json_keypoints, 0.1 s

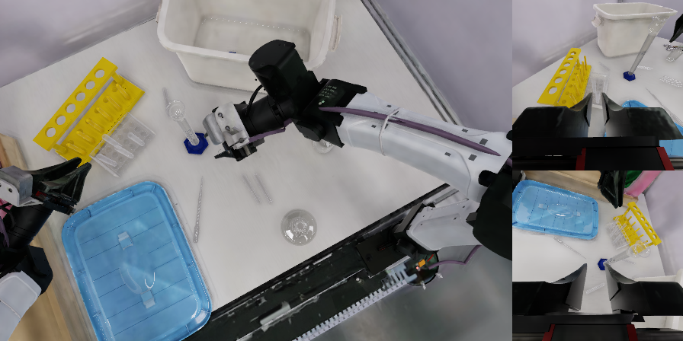R 334 -36 163, 12 92 -38, 96 -1 27, 38. L 435 216 122, 58 -81 -10, -81 -58 2, 23. Camera 141 -27 741, 19 -9 -98, -47 -88 -1
{"right": {"points": [319.4, -146.2, 208.2, 305.8, -35.5, 155.4, 361.3, -36.3, 171.0]}, "left": {"points": [365.8, 313.3, 133.2, 417.9, 203.7, 122.1, 452.5, 228.5, 121.0]}}

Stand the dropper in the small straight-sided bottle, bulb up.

{"right": {"points": [303.9, -127.6, 217.6, 281.3, -33.9, 141.3, 331.0, -24.3, 156.9]}, "left": {"points": [365.5, 313.1, 133.1, 417.6, 203.5, 121.9, 452.2, 228.3, 120.8]}}
